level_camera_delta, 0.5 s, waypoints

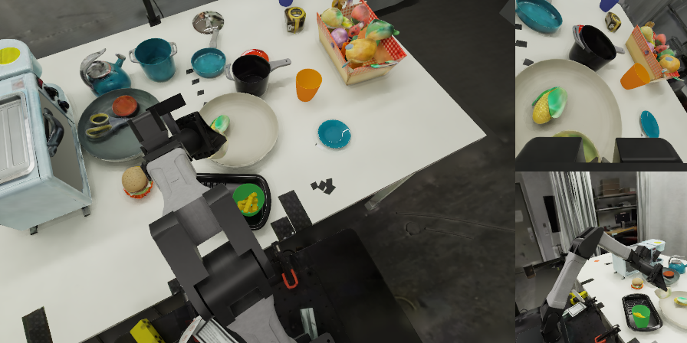R -88 628 361, 45 47 75, 80 -60 -10, 3. Camera 758, 0 91 40, 100 0 0

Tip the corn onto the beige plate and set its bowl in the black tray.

R464524393523535582497
